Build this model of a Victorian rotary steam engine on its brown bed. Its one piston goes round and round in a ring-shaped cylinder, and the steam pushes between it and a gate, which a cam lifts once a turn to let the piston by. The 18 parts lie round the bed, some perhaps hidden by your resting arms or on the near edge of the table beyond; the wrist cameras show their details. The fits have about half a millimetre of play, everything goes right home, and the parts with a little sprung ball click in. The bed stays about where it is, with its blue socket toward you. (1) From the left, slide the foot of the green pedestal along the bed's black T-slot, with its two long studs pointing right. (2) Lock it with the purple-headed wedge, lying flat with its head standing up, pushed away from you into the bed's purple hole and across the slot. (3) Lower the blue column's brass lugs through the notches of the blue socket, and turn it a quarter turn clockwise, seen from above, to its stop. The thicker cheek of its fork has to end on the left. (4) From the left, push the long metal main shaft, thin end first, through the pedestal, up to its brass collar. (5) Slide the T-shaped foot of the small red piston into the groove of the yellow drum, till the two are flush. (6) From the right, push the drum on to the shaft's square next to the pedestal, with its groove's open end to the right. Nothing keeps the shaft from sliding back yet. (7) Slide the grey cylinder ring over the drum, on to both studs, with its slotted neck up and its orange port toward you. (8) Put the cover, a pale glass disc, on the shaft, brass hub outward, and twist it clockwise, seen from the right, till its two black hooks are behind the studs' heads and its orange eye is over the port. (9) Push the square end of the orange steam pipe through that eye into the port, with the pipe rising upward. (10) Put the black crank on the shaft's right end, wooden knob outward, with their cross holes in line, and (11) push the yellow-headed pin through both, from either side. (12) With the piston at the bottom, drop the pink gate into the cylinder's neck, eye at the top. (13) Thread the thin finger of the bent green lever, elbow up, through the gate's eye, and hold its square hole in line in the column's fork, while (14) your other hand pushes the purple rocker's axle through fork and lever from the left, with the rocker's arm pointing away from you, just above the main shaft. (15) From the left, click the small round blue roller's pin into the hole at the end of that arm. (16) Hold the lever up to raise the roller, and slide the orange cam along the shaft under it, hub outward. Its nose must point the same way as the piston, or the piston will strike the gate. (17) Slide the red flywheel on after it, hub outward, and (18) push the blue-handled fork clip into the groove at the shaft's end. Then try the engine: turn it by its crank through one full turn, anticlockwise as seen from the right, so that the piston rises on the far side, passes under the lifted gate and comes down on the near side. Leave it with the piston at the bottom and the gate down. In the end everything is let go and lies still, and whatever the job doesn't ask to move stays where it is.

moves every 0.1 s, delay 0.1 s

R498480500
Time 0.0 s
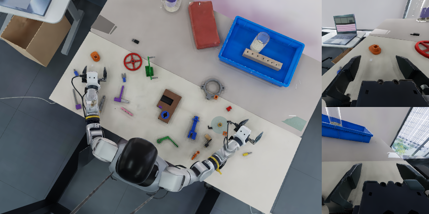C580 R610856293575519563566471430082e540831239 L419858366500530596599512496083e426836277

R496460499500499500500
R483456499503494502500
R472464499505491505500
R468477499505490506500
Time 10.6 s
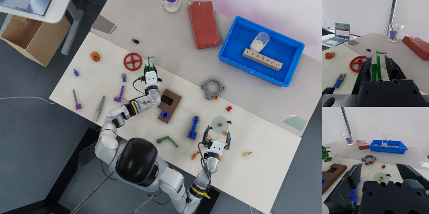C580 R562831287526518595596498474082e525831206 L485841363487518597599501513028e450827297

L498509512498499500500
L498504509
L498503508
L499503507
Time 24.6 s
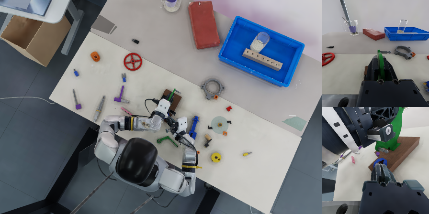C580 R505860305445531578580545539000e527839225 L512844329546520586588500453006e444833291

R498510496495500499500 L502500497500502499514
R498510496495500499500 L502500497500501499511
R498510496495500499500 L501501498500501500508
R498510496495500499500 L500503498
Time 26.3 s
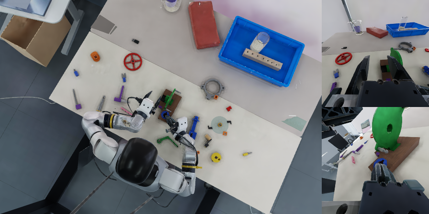C580 R505860305445531578580545539000e526839225 L490835327550530581584506446042e421820293

R498510496495500499500 L462503502493506504500
R498510496495500499500 L463504502493506503500
R498510496495500499500 L462504503493506504500
R498509496495499499500 L462503503493506504500
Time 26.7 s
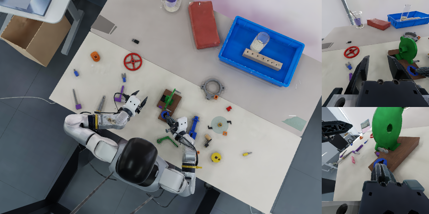C580 R505860305445531578580545539000e526839225 L477838327553540575580508440042e409807288

R498510496495499499500 L461503504493505504500
R498510496495500499500 L461503505494505504500
R498509496496500500500 L460503506494505504500
R498509496496500500500 L458504507495505505500
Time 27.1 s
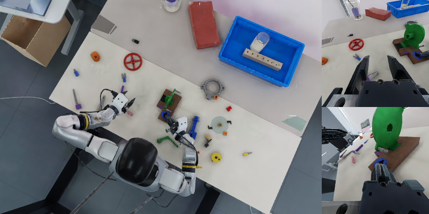C580 R505860305445531578580545539000e527838225 L462840327556551565572508431042e406786284

R498509496496500500500 L455507505494504506500
R498510496495500500500 L453509505493504507500
R498510495495500499500 L451510504493504508500
R498510495495500499500 L449511503493503510500
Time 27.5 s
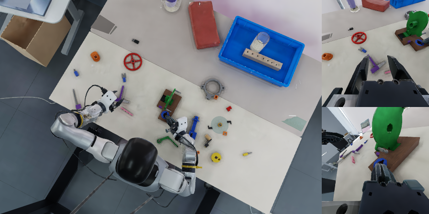C580 R505860305445531578580545539000e527839225 L450842327559559555565506424042e410776284

R498510496495500500500 L448511502493504511500
R498510496496499500500 L447511502493504511500
R498509496496499500500 L446511501493504512500
R498510496495500500500 L446510500493504512500
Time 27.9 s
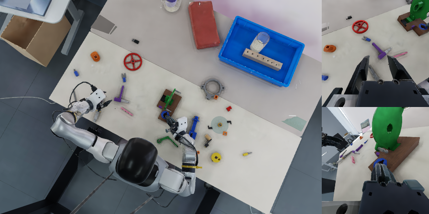C580 R505860305445530578580545539000e527839225 L436846326557569544558505418042e410776283

R498510496495500499500 L446510499493505513500
R498510496495500499500 L445510498493505513500
R498509496495500499500 L444510497492506514500
R498510496495500499500 L447510496492506514500
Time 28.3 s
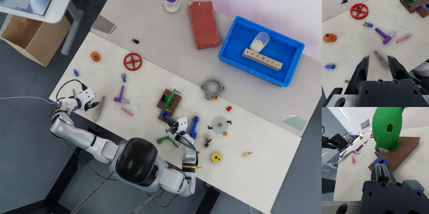C580 R505860305445531578580545539000e527839225 L422849324554578532549502413042e408779283

R498510496495500500500 L449509494492506515500
R498509496495499500500 L453507495494506515500
R498509496495499500500 L458504496495506514500
R498510496495500499500 L466502498497504511500
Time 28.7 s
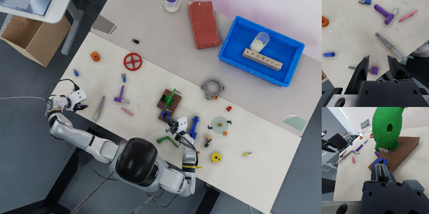C580 R505860305445531578580545539000e527839225 L411853321548585521541499409042e406784283

R498510496496500499500 L471501497497503510500
R498510496496500499500 L474500496497502509500
R498509496496500500500 L477500497497502509500
R498510495495500500500 L479499498498501508500
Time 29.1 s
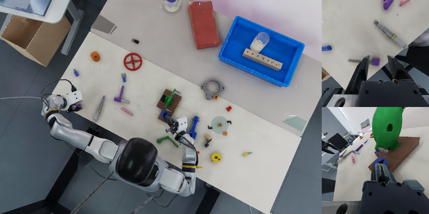C580 R505860305445531578580545539000e527838225 L404855318542590512535496406042e405788282

R498510495495500500500 L480499498499501507500
R498510496495500500500 L480498498499500507500
R498510496495500500500 L482498499499501507500
R498510496495500500500 L482498499499501507500
